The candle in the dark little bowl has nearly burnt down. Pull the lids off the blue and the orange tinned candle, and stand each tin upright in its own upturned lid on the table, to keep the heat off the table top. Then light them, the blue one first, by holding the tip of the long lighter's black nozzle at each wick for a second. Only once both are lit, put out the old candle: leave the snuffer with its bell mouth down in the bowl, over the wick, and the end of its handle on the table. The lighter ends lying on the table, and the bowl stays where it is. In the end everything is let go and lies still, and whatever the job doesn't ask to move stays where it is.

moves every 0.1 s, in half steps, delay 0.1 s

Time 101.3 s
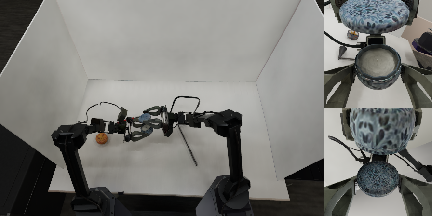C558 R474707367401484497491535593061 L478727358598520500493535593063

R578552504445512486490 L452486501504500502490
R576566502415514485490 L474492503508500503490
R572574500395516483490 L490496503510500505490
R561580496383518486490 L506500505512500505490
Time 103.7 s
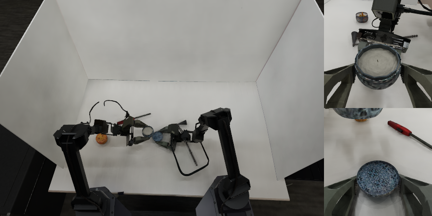C558 R488764365410539518481501402061 L479740361591541508491502600063

R503518486496498498509 L536512500
R503514486496498498507 L542512500
R503508488 L546510503
R503494492 L544508507
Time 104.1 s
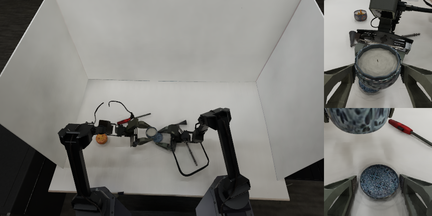C558 R488765364410540518481501402068 L485743360590543507491501600063

R507482493 L539508510
R525478491 L529510511
R546476487 L523514510
R572482487 L515512510
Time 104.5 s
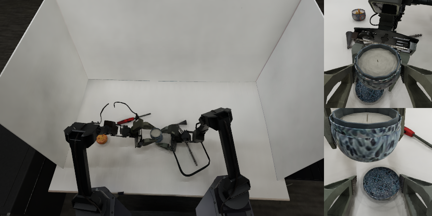C558 R490762362410540516483501401068 L489746360590543507491501600063

R588482489 L511506507
R573488490 L509500507
R553492489 L509496507
R527494489 L509494507
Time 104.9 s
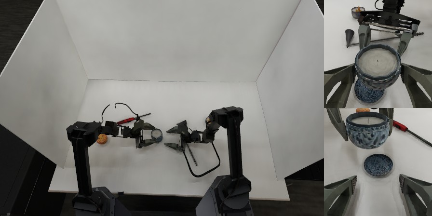C558 R502761362410540517481501402068 L489748361590543508491501600063

R513496491 L509494507
R509496493 L509494507
R509496495 L508496505
R508496497 L504498502
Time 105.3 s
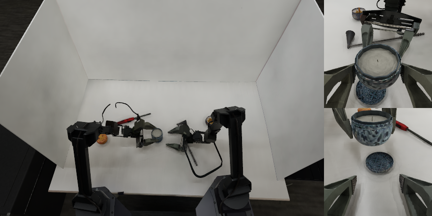C558 R502760361410540517482501402068 L490748361590543508492500600063

R509496495
R506496497
R506500499
hold
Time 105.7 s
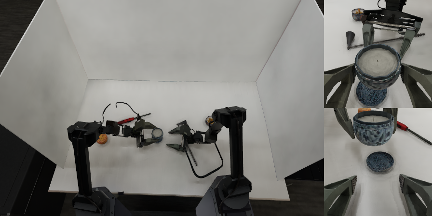C558 R503760361410540517482500402068 L491747361590543507492500600063

hold
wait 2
L497512506
L495524512
L493536513500500498490
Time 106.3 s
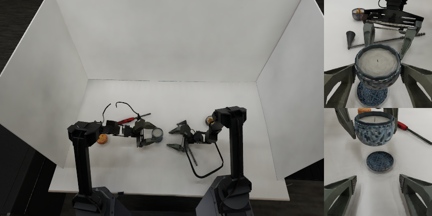C558 R503760361410540517482500402068 L491748362590543507492500600063

L490540515
L491530511
L491516507
L493506505
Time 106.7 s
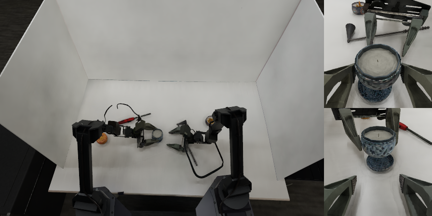C558 R503760361410540517482500402068 L490755363590542507492500600063

L494502503
L494500503
L494500503
L494500503
L494500503
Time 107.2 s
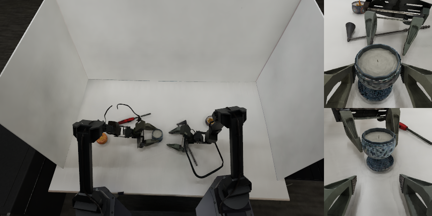C558 R503760361410540517482500402068 L490755363590542507492500600063

L496498504
hold
hold
hold
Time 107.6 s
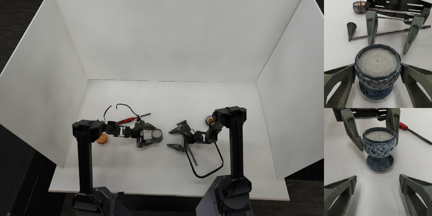C558 R503760361410540517482500402068 L490755364591542507492500600063

R498492500510496501500 L498510500
R496486500518492500500 L500518500
R490466499542482502500 L500532500
R488450501562474504500 L500540500
R482434498584468507500 L500538500
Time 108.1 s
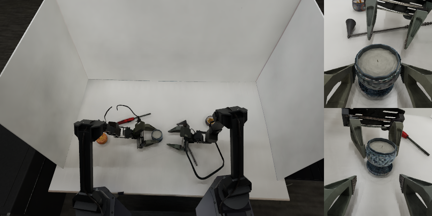C558 R503756361409537517490519402068 L490759364591542507492500600063

R480426496596464506500 L500530500
R478422496604466507500 L500518502
R479422494604468509500 L500510500
R477420494606470509500
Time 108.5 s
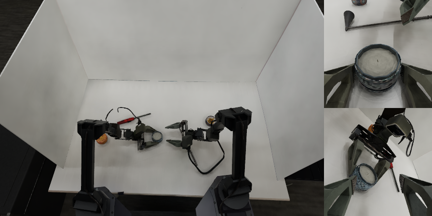C558 R500742361404522517508580440068 L490764364591541507492500600063

R475420491606472509500
R473420491607476511500 L498502500500500500514
R473422491607478513500 L498502500500500500507
R475422493607482513500 L498500500500500500505
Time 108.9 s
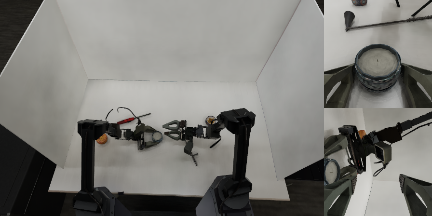C558 R497728360401508512509599508068 L490764364591541508492500600067

R474422495609484515500 L500492500
R474422499611486518500 L502470498
R474420499611488518500 L500450498
R472432497597492518500 L492428497500498500500
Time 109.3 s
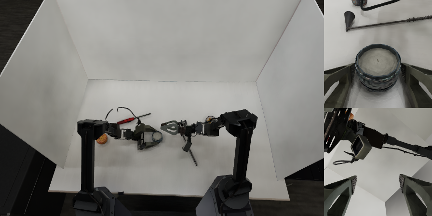C558 R494716359400495506500576565068 L489762364591541507492499600068

R470444497583494517500 L483422494500496500500
R470464497553496512500 L455426489502488498500
R472478497533496509500 L433432485502480498500
R478486502515498506500 L407430482506472499500
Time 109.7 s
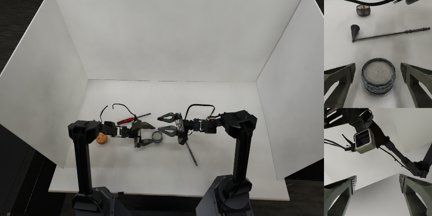C558 R490708358401486498493537593068 L483750363590541513486499599068

R484492502506498503500 L394424479510466499500
R490498503 L388430478510462499500
R491498505 L386438476510460501500
R491498505 L388458472506460501500
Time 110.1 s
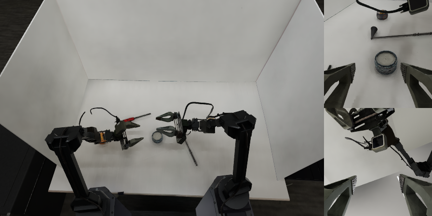C558 R489708358401486498493535593068 L463738361585539536464492593068

R491498505 L388470472506458501500
R492500501 L386492470500456500500
R494500501 L386506470496456498500
R498502502 L388526470492454495500
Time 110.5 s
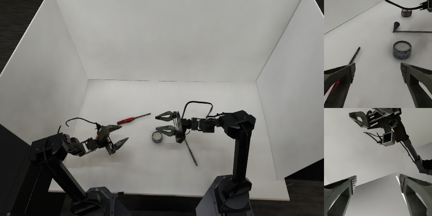C558 R488707358401485497492534594068 L442735358572539558441489580068

R500502502 L390538470490454495500
R500504500 L393560469485454490500
L393574467483456488500
L401576470485460488500
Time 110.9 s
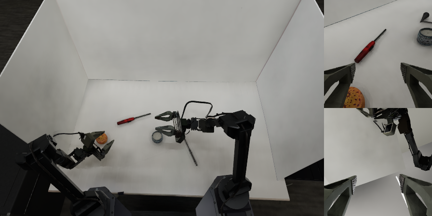C558 R488707358401485497492534594068 L421743355554540574421494560068

L410572473489464491500
L435558489493474493500
L456546497496480496500
L484530500498490496500
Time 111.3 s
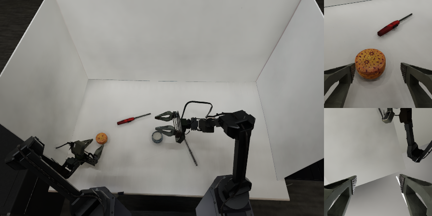C558 R488707358401485497492534594068 L408753353541542581411499545068

L500516502
L504508500
L506504499
L510502497
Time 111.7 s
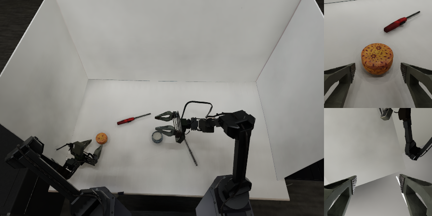C558 R488707358401485497492534594068 L405755354538542582409500542068

L510504497
L511504495
L508502497
L508500497
L504500498
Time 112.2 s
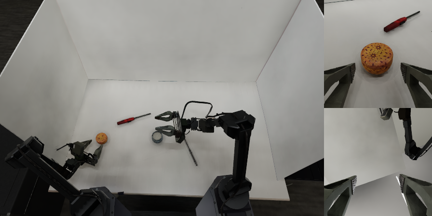C558 R488707358401485497492534594068 L406755354539542582409500543068

L504500498
L504500498
L504500498
L504500498
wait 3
L502504502
L503506506
L507514515
L508520523
L506524535
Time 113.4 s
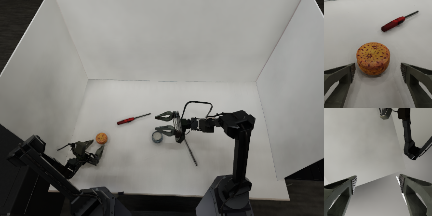C558 R488707358401485497492534594068 L408758355540542582410502543068

L506528541
L506526541
L504524539
L501518530
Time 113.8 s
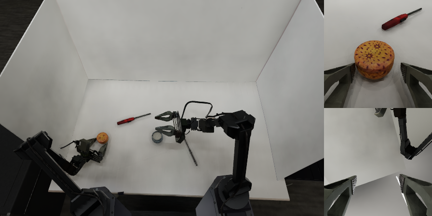C558 R488707358401485497492534594068 L410762360539542582409503542068

L498512524
L492504515
L493500511
L491498509
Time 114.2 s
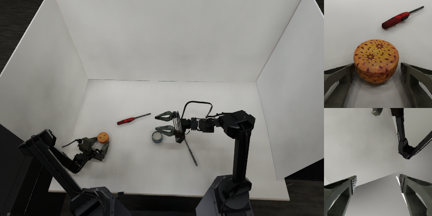C558 R488707358401485497492534594068 L411764362540542581410503543068

L491500509
L493500509
L493500509
L495498506
L498498504
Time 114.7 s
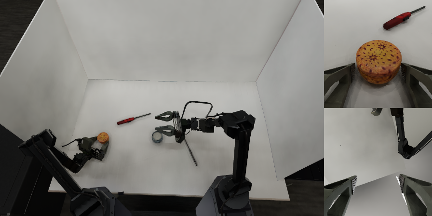C558 R488707358401485497492534594068 L411764363539542582410502543068

L498498502
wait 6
L498500502500500502477
L498500502500500502477
L498500502500500500484
